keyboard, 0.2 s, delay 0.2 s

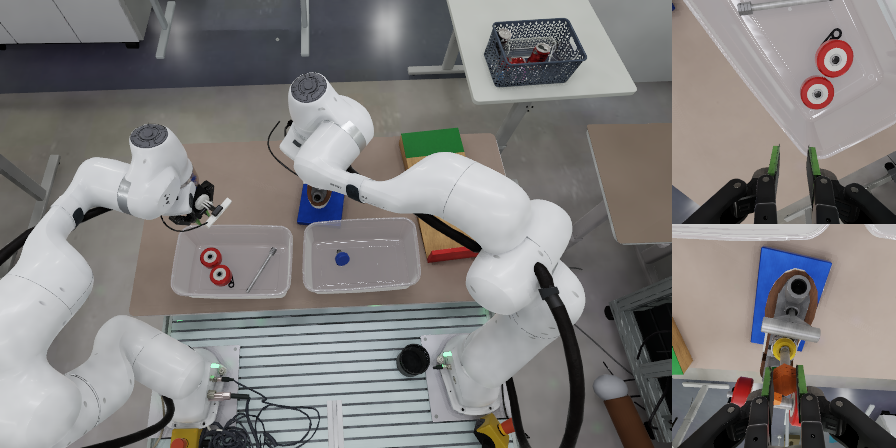R -38 907 618, 2 98 19, -99 5 -14, 22. L -351 971 484, 0 100 0, -59 0 -81, 27. Camera 1179, 1 90 43, 100 -1 0

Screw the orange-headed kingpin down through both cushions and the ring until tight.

R> d1 f4 w1 x22
